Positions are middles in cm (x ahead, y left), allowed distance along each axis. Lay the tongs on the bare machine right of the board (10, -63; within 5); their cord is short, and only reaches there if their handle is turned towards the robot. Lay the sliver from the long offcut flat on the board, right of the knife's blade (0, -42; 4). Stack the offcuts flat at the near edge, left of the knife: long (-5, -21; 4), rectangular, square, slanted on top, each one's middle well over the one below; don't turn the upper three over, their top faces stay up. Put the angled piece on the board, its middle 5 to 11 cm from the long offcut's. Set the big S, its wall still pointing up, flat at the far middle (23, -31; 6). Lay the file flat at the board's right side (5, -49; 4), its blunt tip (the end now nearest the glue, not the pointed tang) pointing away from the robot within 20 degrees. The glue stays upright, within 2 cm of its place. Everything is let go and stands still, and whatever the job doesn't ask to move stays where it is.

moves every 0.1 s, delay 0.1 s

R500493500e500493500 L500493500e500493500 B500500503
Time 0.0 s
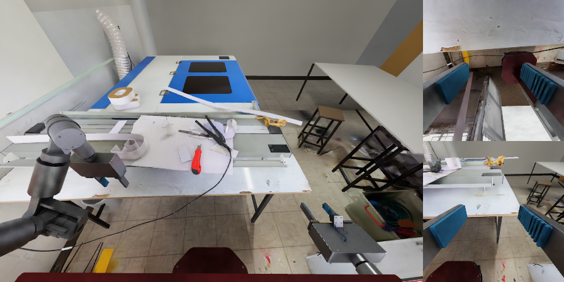C545 R597635302500538593600501500074e592598167 L406633321501600500600499496075e388603282 E500545

R501486499e499485500 L499485500e499486500
R501482499e499481500 L498481500e499482500
R500481500e500482500 L499482500e500482500
R500481500e500482500 L499482500e500482500
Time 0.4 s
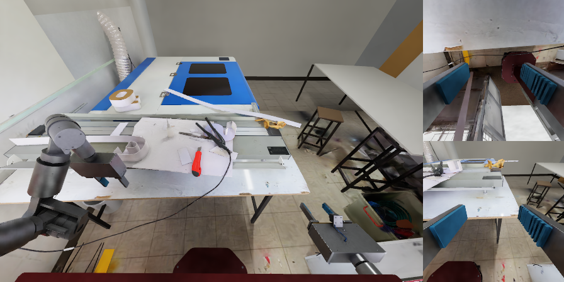C545 R596636305498538593600501501074e592599170 L404634322501600500600499497075e387604283 E500545

R501482500e499482500 L499482500e499482500
R501482500e499482500 L499482500e499482500
R500482499e500481500 L499481500e500482500
R500482499e500481500 L499481500e500482500
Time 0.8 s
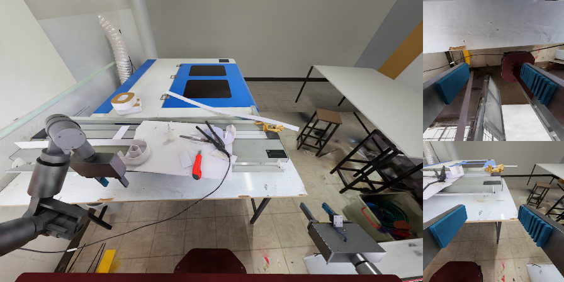C545 R596640302499538593600501501074e592604167 L404639320501600500600499497075e387609280 E500545

R501482500e499482500 L499482500e499482499
R501489500e499489500 L499489500e499489499
R500495500e500496500 L499496500e499496500
Re500499500 Le500499500
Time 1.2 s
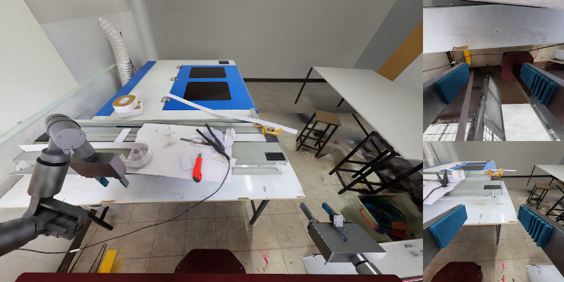C544 R597636303499538593600501500074e593599168 L406634322501600500600499496075e389604283 E500545

Re500499500 Le500499500
Re499499500 Le499499500
hold
hold
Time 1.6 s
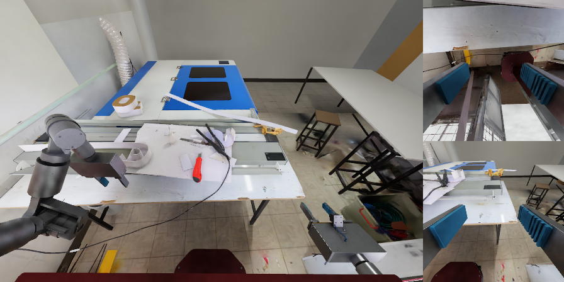C544 R597636303499538593600501500074e593599168 L406634322501600500600499496075e389604283 E500545

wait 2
B502498494
B504497488
B506495483
B508494485
B508493481
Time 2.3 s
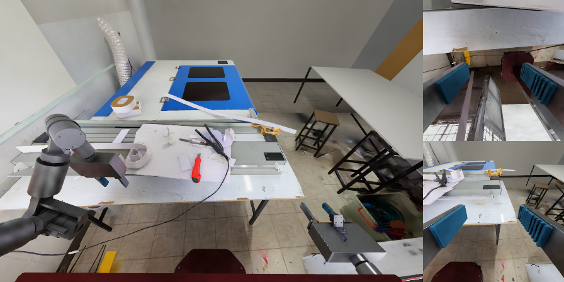C544 R597636304500538593600501499074e591599169 L406634326501600500600499495075e388604286 E500545

B508493480
B508494480
B508494480
B508494480
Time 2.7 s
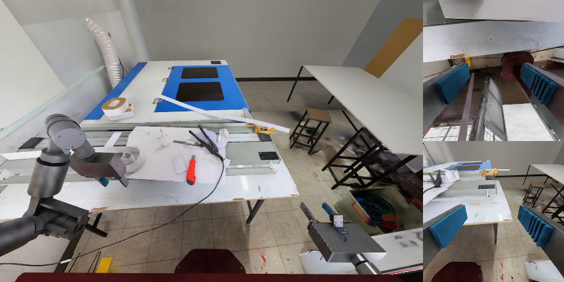C546 R602639305500538593600501499074e596602170 L410637326501600500600499496075e393607286 E500545

B507493480
B507493481
B507493481
B508494480
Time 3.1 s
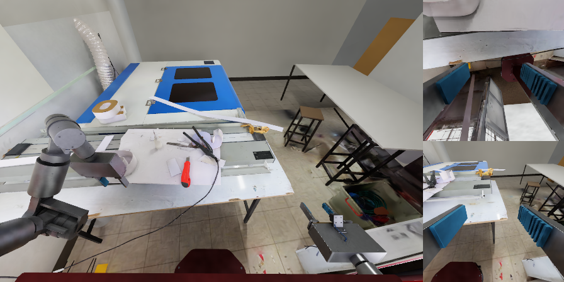C545 R596637303501538593600501498074e589600168 L405635325501600500600499495075e387605286 E500545

B508494480
B508494480
B508494480
B508493481
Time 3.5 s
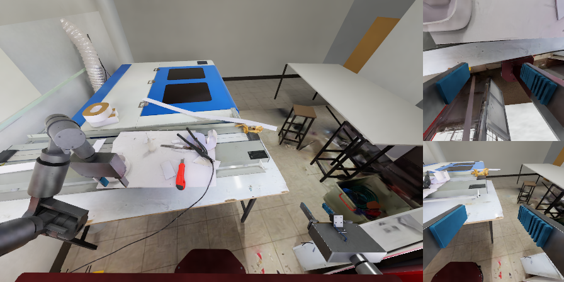C544 R598633305501538593600501498074e590596170 L407631328501600500600499494075e389601289 E500545

B508493481
B507493481
B507494480
B507494480
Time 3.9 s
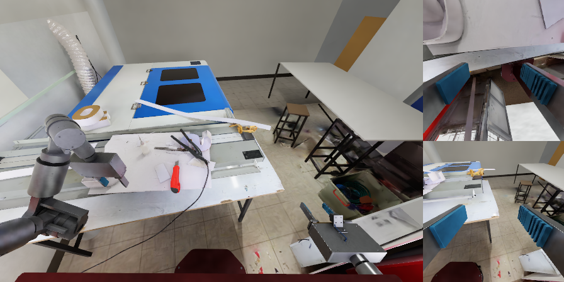C545 R597638303500538593600501499074e591601168 L406636324501600500600499496075e388606284 E500545

B508494480
B508494480
B508494481
B508493480
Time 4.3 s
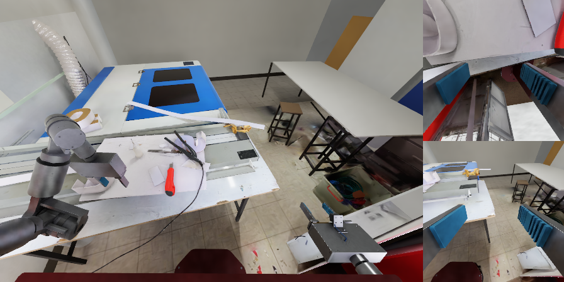C545 R598638304498538593600501501074e594601169 L406636322501600500600499497075e389606282 E500545

B508493480
B508493480
B508494480
B508494481
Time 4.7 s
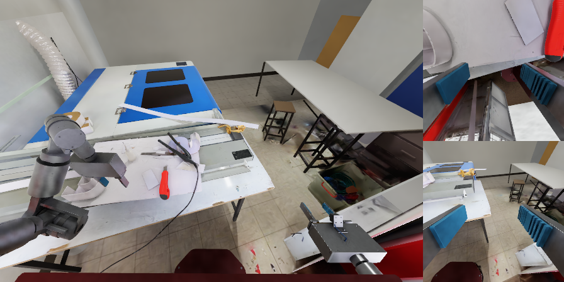C545 R597639304499538593600501501074e593602169 L406637323501600500600499497075e389607283 E500545

B508494481
B508494480
B508493480
B507493480
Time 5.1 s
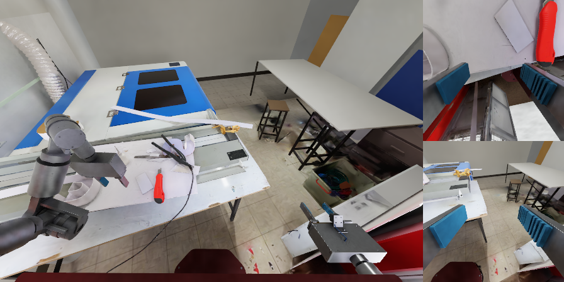C545 R598636303500538593600501499074e592599168 L407634323501600500600499496075e389604284 E500545

B507493480
B508494480
B508494481
B508494481
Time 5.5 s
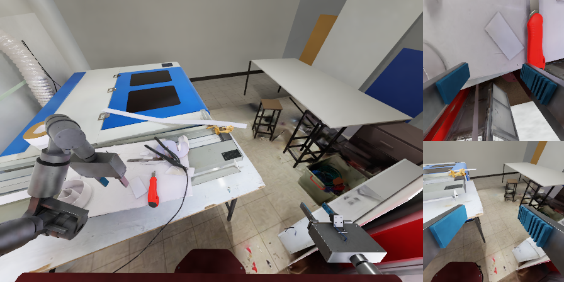C544 R600637309500538593600501500074e595600174 L409635329501600500600499496075e392605289 E500545

B508494481
B508494480
B508494480
B508494480
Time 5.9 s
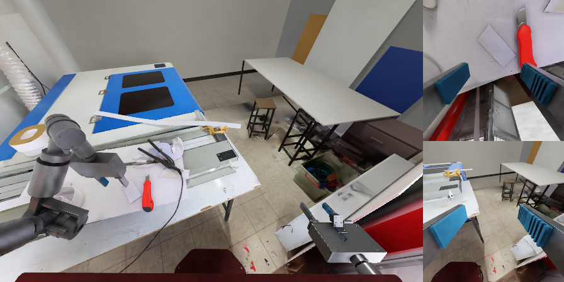C544 R596637304501538593600501499074e589600169 L405635326501600500600499495075e387605287 E500545

B508493480
B508493480
B508493480
B508494481
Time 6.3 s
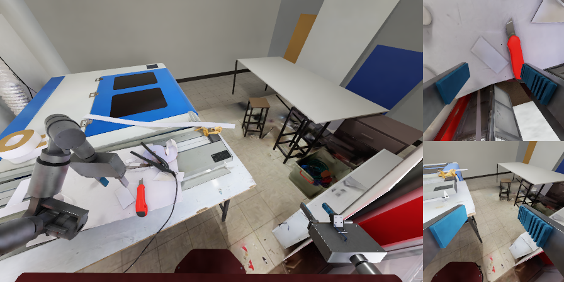C545 R597638305500538593600501500074e592601170 L405636324501600500600499496075e388606285 E500545

B508494481
B508494481
B508494480
B508494480
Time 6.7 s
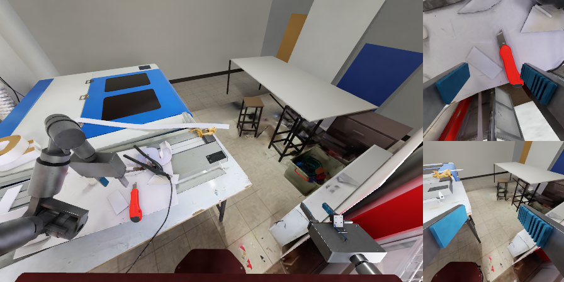C544 R597635304499538593600501500074e592599169 L405634323501600500600499497075e388604283 E500545

B507494480
B505495486
B503497492
hold
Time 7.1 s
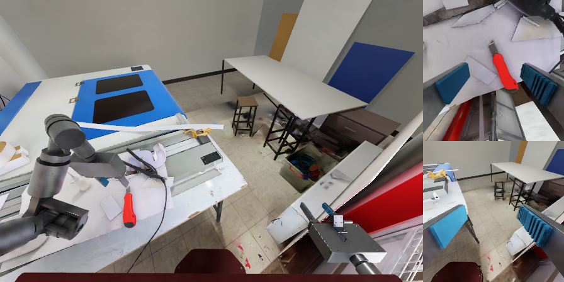C544 R596638306499538593600501500074e591601171 L405636326501600500600499496075e388606286 E500545

hold
hold
hold
L503499508502492500500
L506499516504483500500
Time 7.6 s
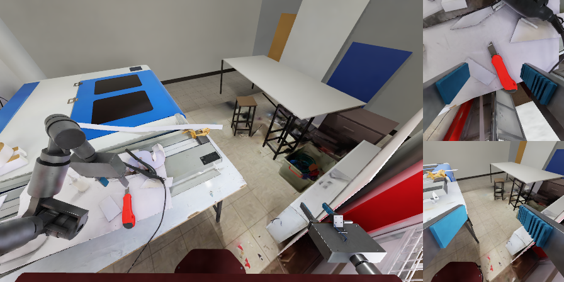C544 R596638307499538593600501500074e592601172 L405636326501600501600499499075e388606287 E500545

L511499532507469502500
L515499546510456504500e523492515
L516499549510452506500e530487518
L516499550509452507500
